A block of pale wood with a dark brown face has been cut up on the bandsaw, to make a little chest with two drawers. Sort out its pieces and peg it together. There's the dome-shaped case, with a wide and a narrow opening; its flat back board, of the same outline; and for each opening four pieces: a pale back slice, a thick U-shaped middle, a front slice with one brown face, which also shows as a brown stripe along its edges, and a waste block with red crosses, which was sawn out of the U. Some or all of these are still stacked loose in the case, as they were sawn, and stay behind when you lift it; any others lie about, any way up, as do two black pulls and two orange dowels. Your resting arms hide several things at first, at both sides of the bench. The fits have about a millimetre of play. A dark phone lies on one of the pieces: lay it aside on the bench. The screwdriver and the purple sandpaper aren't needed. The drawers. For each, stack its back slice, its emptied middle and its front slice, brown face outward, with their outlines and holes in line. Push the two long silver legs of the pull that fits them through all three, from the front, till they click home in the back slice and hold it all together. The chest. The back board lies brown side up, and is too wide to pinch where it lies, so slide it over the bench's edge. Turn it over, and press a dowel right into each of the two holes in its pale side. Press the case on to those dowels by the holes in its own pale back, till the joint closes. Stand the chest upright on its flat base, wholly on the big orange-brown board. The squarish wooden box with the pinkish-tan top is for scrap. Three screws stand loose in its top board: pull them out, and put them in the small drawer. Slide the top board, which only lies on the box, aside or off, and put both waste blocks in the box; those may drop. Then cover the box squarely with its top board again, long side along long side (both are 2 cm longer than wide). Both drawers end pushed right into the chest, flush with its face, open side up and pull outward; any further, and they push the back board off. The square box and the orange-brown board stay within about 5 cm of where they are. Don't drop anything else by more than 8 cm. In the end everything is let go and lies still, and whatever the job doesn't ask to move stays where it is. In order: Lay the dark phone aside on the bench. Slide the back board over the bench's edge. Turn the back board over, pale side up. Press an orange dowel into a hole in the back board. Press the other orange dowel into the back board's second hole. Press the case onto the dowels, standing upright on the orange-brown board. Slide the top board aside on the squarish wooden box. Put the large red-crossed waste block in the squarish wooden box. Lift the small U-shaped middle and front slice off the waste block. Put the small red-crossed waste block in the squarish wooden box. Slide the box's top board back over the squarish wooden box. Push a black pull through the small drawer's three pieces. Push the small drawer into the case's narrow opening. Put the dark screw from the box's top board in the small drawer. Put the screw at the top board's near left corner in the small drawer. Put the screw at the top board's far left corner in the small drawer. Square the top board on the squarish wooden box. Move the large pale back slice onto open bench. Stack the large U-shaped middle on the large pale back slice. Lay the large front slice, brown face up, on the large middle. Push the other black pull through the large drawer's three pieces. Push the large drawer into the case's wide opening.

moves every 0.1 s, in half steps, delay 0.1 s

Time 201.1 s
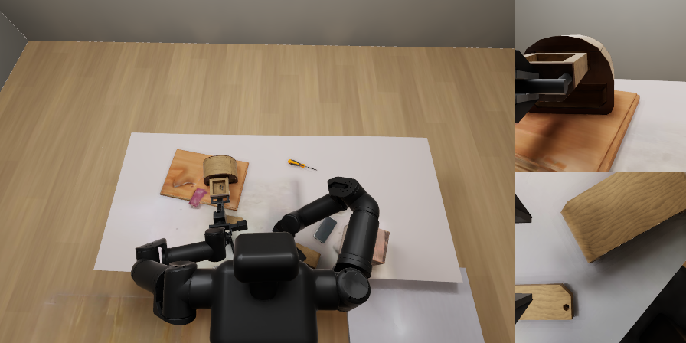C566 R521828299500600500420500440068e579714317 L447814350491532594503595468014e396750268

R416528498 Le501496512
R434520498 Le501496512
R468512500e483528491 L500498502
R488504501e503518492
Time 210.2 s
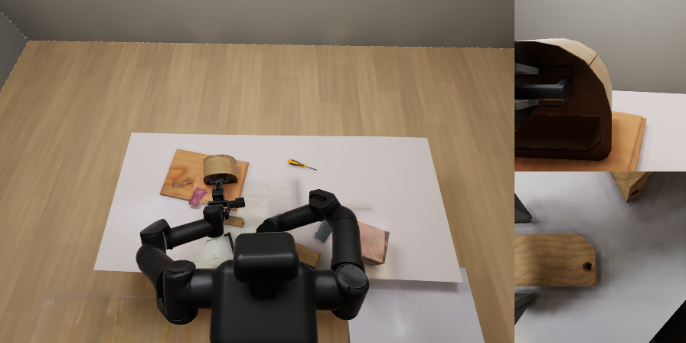C566 R502846298500600500422500438063e564735311 L444814378493531595502595469025e400747283

R498498500500498500477e504506494 L500504496
R498500500500500500487 L500504496
R498500500500500500487 L498504496
R498500500500500500487 L498504496
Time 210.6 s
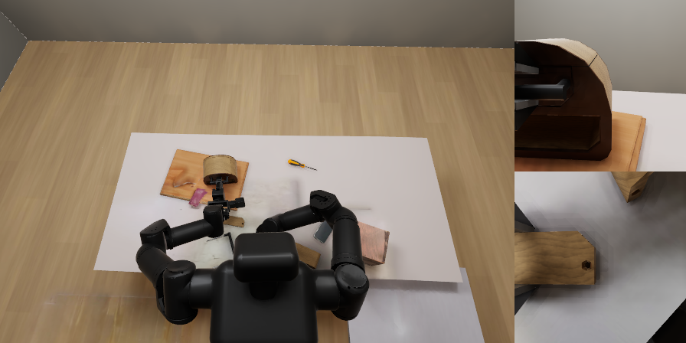C566 R502846298500600500422500437048e564736311 L444814378493531595502595469025e400747283

L500504496
L500504496
L498504496
L498504496
L500504496
L500504496
L498504496
L500504496
L500504496
L498504496
L500504496
L500504496
L498504496
L500504496
L500504496
L498504496
L500504496
L500504496
L498504496
L500504496
L500504496
L498504496
L500504496
L500504496
L498504496
R500474500 L500504496
R500450500 L500504496
R506460536502514502490 L500504496
R515484567502526502490 L500504496
R524494593502534500490 L498504496
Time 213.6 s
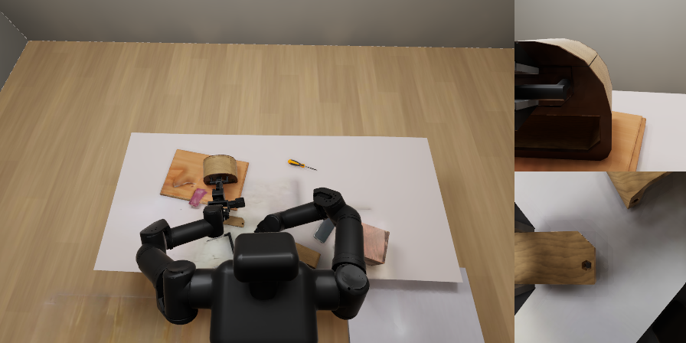C566 R502839301500600499419500442048e567733312 L444814378493531595502595469025e400747283

R523492601500538500490 L500502496
R523494601502536500490 L500502498
R522498593502532500490
R514518555502520500490
